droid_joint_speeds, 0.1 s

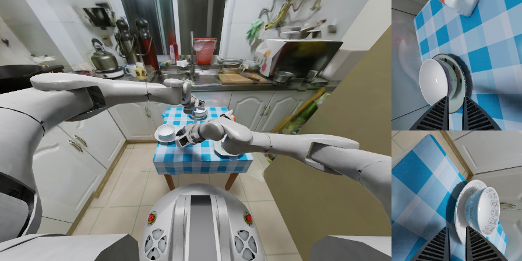R joints 4 -42 -81 -136 -35 -46 52, 488 121 68, 51 52 -68, 52 45 73, 26. L joints -38 35 98 -103 -7 53 -34, 710 35 100, 64 -17 -75, -72 19 -66, 23. Base. Head 0 42. Camera 41 25 535, 74 0 -67, 0 -100 1

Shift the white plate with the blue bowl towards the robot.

[0.05, 0.07, -0.06, 0.07, -0.06, 0.04, 0.00, 0.78, 0.00, 0.00, 0.00, 0.00, 0.00, 0.00, 0.00, 0.80, 0.000, 0.000, 0.00, 0.00, 0.00]
